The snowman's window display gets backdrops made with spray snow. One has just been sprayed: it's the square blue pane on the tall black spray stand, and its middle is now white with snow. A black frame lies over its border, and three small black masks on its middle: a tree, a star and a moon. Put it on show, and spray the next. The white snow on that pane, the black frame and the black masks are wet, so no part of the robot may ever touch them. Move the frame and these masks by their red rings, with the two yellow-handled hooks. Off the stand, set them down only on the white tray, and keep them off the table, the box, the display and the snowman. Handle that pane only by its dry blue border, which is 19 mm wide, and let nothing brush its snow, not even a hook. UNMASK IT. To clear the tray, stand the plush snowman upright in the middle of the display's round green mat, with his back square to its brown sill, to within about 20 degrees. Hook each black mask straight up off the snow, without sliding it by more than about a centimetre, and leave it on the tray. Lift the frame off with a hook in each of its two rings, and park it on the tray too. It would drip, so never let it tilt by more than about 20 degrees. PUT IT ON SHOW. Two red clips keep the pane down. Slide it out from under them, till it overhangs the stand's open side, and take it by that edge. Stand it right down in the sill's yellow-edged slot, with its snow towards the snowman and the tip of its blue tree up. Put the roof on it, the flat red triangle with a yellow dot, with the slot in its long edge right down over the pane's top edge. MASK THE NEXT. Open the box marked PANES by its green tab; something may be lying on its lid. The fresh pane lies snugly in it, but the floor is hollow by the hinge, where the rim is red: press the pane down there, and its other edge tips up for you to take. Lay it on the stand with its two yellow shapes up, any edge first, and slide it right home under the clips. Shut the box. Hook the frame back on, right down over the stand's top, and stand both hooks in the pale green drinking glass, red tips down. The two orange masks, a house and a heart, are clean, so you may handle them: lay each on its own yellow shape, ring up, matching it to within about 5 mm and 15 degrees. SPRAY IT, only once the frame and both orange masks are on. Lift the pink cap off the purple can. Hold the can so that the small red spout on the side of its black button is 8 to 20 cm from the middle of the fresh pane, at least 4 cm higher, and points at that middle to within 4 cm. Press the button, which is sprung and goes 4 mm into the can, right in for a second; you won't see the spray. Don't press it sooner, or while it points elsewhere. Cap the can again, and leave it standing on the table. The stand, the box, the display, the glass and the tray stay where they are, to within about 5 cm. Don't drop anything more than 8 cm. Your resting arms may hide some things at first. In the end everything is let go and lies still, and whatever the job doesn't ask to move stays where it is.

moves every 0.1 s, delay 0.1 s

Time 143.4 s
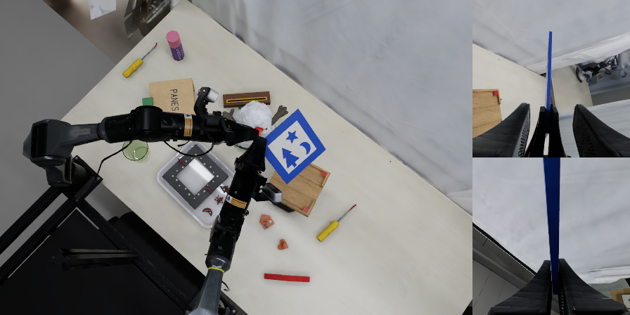C576 R517710313536465587471584546004 L513707320594533504532415457036

R490509500496498498497 L505498507
R493509501496498499497 L503500505
R495508501497498500497 L502501503
R495508502497498500497 L501502502
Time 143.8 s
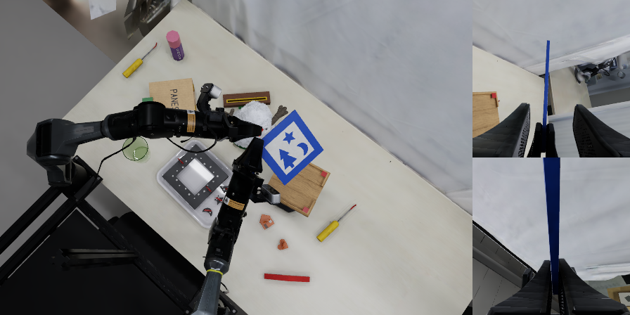C576 R516710312535465587472585545004 L514706321594533504532415458036

R495508502497498500497 L501501502
R495508502497498500497 L501501502
R496506502497499500497 L501501502
R497504501 L500501502
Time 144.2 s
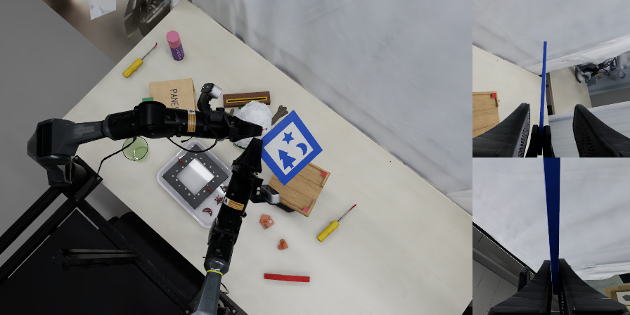C576 R515711313534467588471585543004 L514706322594533504532415458036

R498502501
hold
hold
hold
